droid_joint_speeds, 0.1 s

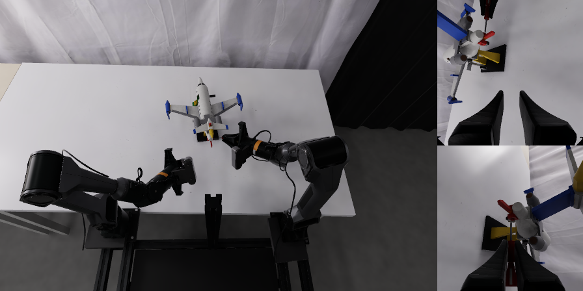R joints 9 100 -25 -50 -55 -50, 293 -67 122, 49 79 -36, 49 9 87, 9. L joints -82 76 -18 -87 -41 107, 186 82 116, 72 -33 -60, -68 -21 -70, 20. Camera -191 -29 918, 49 -1 -87, 2 -100 2

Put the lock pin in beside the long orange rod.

[0.00, 0.00, -0.01, 0.00, 0.00, 0.00, 1.00, 0.00, 0.00, 0.00, 0.00, 0.00, 0.00, 0.79]
